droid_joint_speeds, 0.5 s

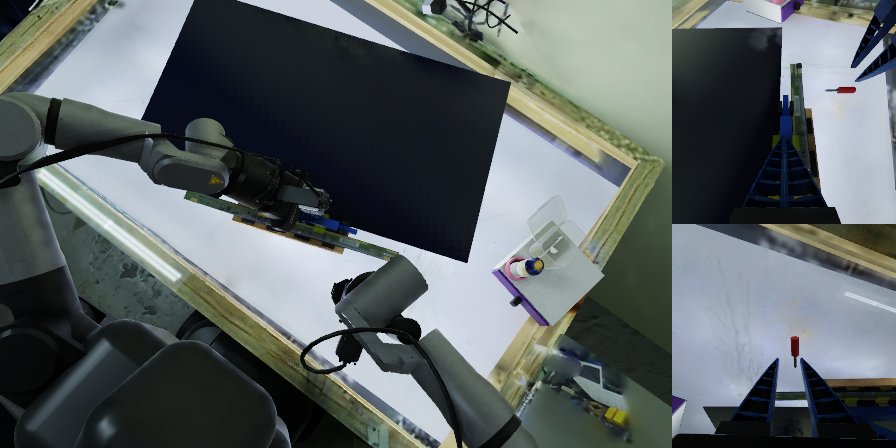R joints -114 -65 94 -118 74 -73 -32, 320 -114 56, 2 1 -100, -31 95 0, 29. L joints 75 144 73 -115 -50 -19 -52, 402 53 56, 25 -67 -70, -93 -36 0, 0. Camera 249 -66 927, 18 9 -98, 60 -80 4

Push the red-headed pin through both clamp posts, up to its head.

[0.01, 0.05, 0.01, 0.01, 0.00, 0.02, -0.01, 0.71, 0.00, 0.00, 0.00, 0.00, 0.00, 0.00, 0.00, 1.00]
